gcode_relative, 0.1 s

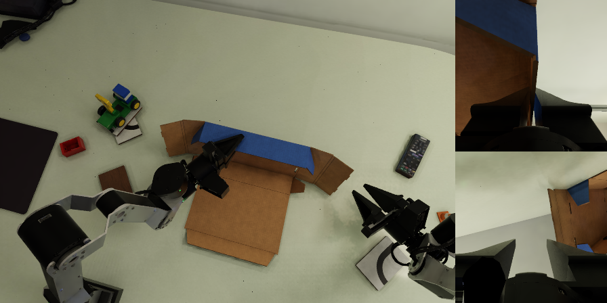R 384 -272 78, 65 70 -30, -63 72 29, 40. L 413 41 158, 82 -58 2, 0 2 100, 3. Camera 155 0 771, 34 9 -94, 24 -97 -1

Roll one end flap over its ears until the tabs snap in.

T1 G91 G1 X0.0 Y0.0 Z0.0 A0.0 B0.0 C0.0 S39.9
T2 G91 G1 X-3.4 Y0.1 Z-0.3 A0.0 B0.0 C0.0 S0.0
